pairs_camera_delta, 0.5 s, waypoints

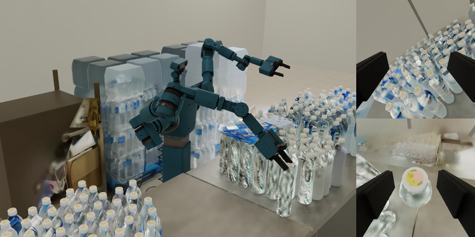R 455 192 1639, 63 77 -10, -50 30 -81, 53. L 700 -312 2565, 72 37 -59, -63 70 -33, 72. Base. Camera 984, 0 -94 -34

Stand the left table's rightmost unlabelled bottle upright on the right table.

R: position x=+2 y=+3 z=+0 rotation rx=+0.4 ry=-0.2 rz=-0.6 grip=-38 | L: position x=+0 y=+1 z=+0 rotation rx=+0.0 ry=-0.2 rz=+0.1 | base forward=+0 left=+0 turn_left=+0.1
